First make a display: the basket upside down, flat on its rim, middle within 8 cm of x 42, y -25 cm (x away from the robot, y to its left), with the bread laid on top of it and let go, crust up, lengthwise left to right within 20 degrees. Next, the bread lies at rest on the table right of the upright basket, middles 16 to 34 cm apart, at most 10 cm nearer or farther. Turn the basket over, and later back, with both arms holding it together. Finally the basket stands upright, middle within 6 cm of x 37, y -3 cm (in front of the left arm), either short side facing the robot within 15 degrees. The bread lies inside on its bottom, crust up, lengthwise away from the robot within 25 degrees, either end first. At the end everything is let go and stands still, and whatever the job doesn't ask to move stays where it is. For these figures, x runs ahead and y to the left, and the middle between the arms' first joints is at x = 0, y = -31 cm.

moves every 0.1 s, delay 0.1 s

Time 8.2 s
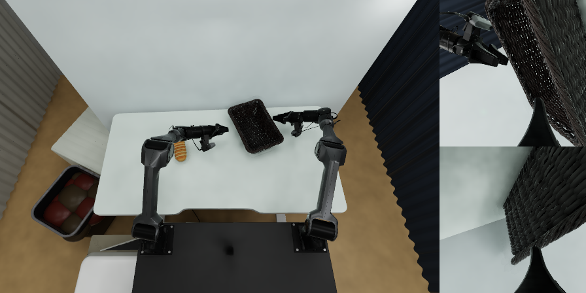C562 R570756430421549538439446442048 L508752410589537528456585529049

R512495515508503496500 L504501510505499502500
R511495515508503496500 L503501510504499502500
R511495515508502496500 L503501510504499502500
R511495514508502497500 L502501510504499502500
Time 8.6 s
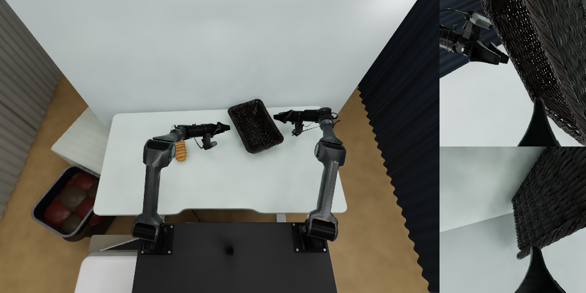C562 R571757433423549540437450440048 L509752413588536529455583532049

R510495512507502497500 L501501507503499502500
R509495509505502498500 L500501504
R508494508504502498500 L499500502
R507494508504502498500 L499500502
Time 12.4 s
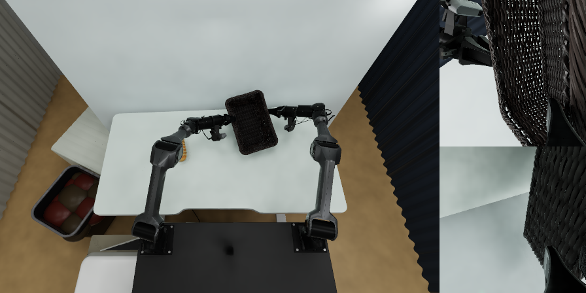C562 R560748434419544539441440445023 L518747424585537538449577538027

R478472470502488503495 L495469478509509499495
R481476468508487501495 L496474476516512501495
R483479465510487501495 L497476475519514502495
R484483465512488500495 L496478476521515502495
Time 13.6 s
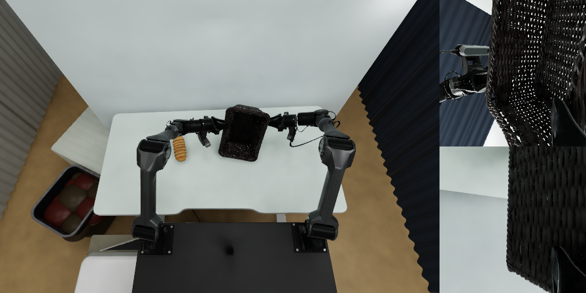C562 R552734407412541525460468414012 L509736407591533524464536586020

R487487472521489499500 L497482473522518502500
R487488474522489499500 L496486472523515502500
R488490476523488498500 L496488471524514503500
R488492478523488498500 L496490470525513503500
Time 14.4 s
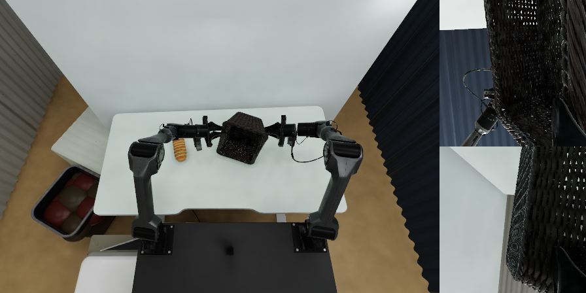C562 R547729392410536524481516403012 L506730392594531515488488599020

R491504482523489497500 L492505482526509502500
R492509483524489497500 L492510484525508503500
R492513484524489497500 L493514484525508503500
R492516485524489497500 L494518484525509504500
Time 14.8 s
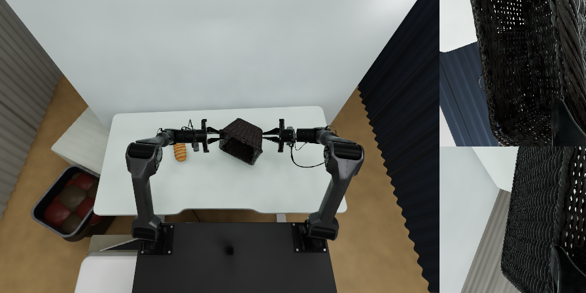C562 R546731387409534523492542409012 L503732387594530515497461592020

R492519486523489497500 L495522484525509504500
R493525489523489497500 L496527487524509504500
R493528491523489497500 L497533490523508504500
R494533494523489497500 L497537493523507505500
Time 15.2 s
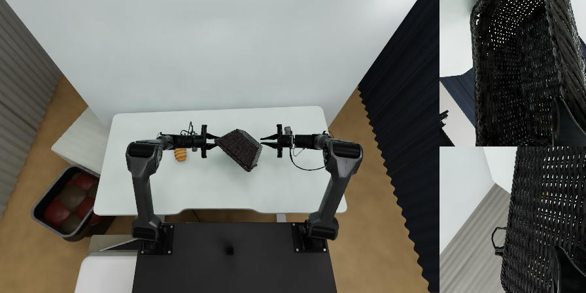C562 R545737385408533523504564424012 L502738384594530515508437577019

R495537495522489497500 L498539495523507504500
R495541496522489496500 L498543497522508505500
R494543497522488496500 L498546498521508506500
R495530498516491498500 L498531499515506504500
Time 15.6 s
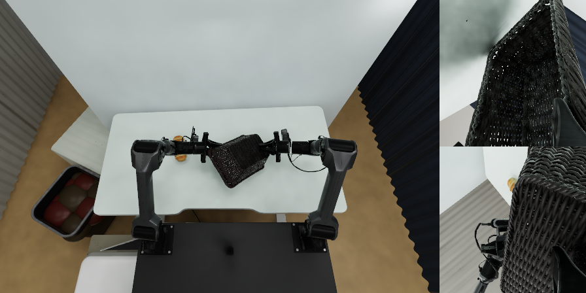C562 R544749384408532521515581443011 L501751383593532515518421558019

R494536496514490497500 L499530498516507504500
R494547494513490495500 L501534496518509505500
R495545493509492494500 L503528495515509504500
R494552489508491489500 L502531490516510508500
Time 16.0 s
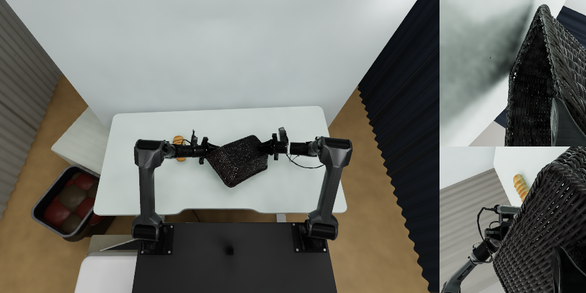C562 R543752387406526520518592465010 L499762385592535517524414545021

R493561482506489486500 L501532486518511512508
R491568480506488481500 L498536483518512516500
R490574478505488476500 L496538480515512519500
R494572477499491478500 L499531478508510515500
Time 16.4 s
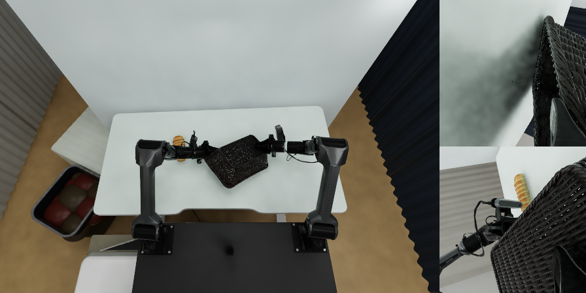C562 R540753388405526518524596484009 L496768388589541521536410525023

R498570478495494479500 L502525477502508511508
R500570478492496480500 L505520477499507507508
R501569478491497481500 L506519477498507506500
R502569478491497481500 L507517477497507506508
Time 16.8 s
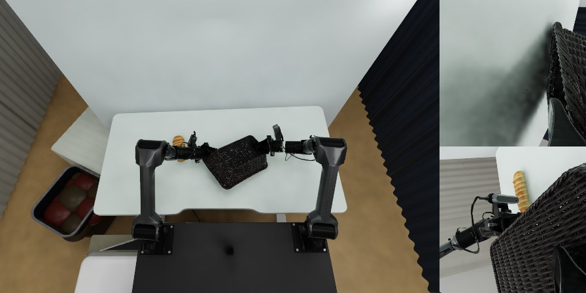C562 R538754388405527516526596490009 L495771388586545522542411518025

R502569478490497481500 L507516477497507505500
R503569479490497481500 L507514478497507504500
R498574479493495474500 L502516479501507510508
R498574479493495475500 L502515481501507509500
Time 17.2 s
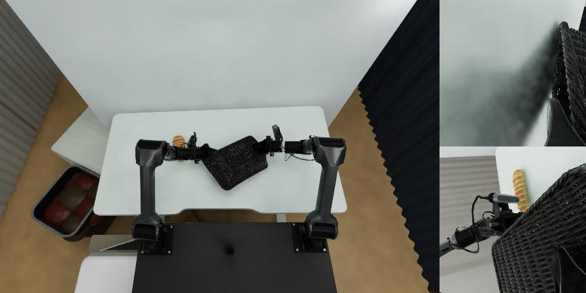C562 R537754388405528515527596491009 L494773387585548522545413518028

R500573479492496476500 L503512483501507507508
R504571478491497478500 L506506485501507503508
R505571477491498479500 L506506485500507503500
R506571478490498479500 L506506485500506502500
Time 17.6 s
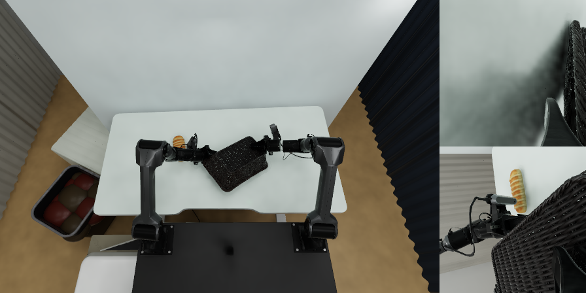C562 R536754389406531515530595494009 L493775386582553522551415517031

R506571478490498479500 L506504486499506501508
R506571478490498479500 L506504486499506501500
R506570478490498479500 L506503487499505501500
R508569478490498480500 L505499494
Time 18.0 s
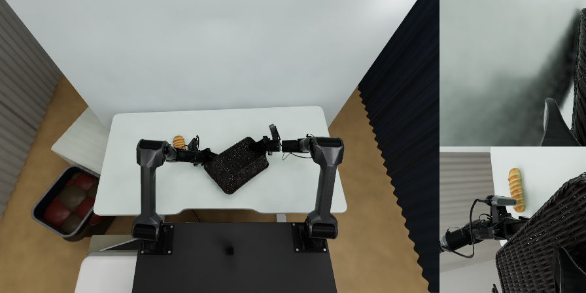C562 R535756388407533513533594494009 L494778380581557515556418513031

R504563480493496477500 L492496513505496503500
R506573477492496474500 L487495520506494503500
R501571479495494471500 L481502518509496509500
R503570479493495474500 L483501517507496508500
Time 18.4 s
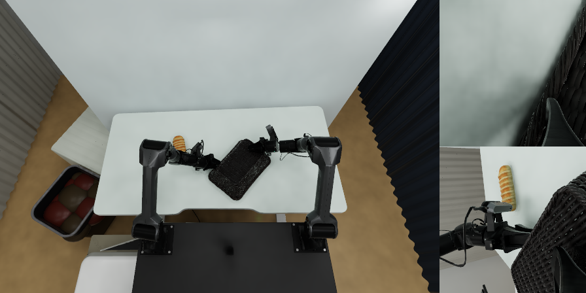C562 R533758388409538512538592497010 L495781376579560511560420510030

R500575478494493470500 L479505516509497512500
R504575476492494473505 L483503515507497509500
R508573475492496476505 L487500514505497506500
R512573473490498478500 L491497513503496502500
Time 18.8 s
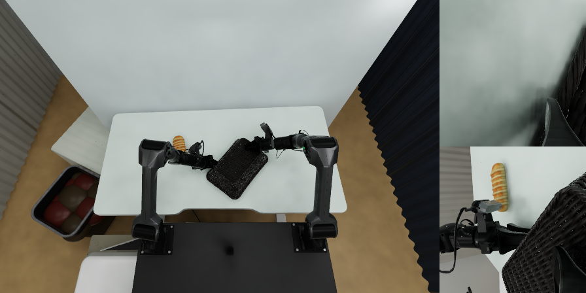C562 R529758390412546511546589503011 L491783378573567513568426504030

R514574473489498479500 L493496512503496501500
R514574473489499479500 L493495511503496500500
R515574472489499480500 L493495511502496500500
R515574472489499480500 L494495511502496500500
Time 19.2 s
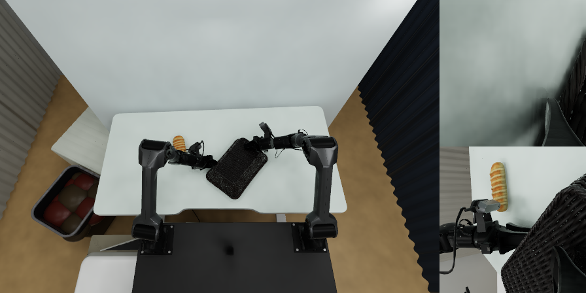C562 R529758390412546510547588504011 L491783378572568514569427503030

R515574472489499480500 L495496510501497500500
R515574472489499480500 L496497508
R515574472489499480500 L498498505
R515574472489499480500 L499498504
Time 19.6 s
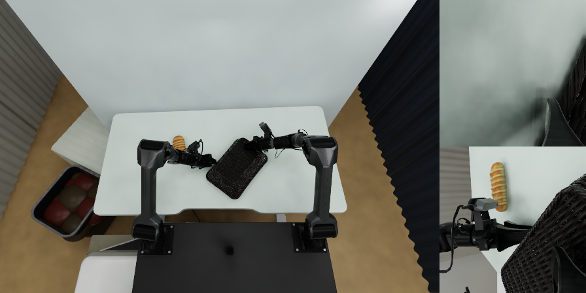C562 R529758390412546510547588504011 L490783380571568516569427504030

R515574472489499480500 L500498503
R515574472489499480500 L500499502
R500500500500500500500 L500500500
L500500500
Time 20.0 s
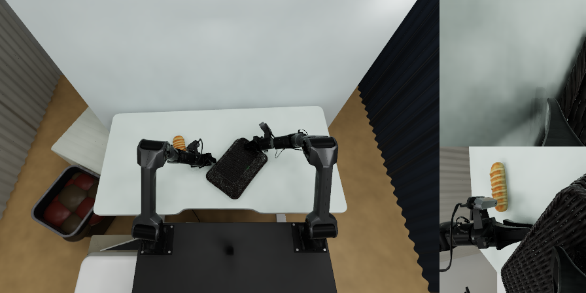C562 R529757390412546510547588504012 L489782381571568517568427504030

R501510496
R501514495498499497500
R501514495498499497500
R501514494498499497500
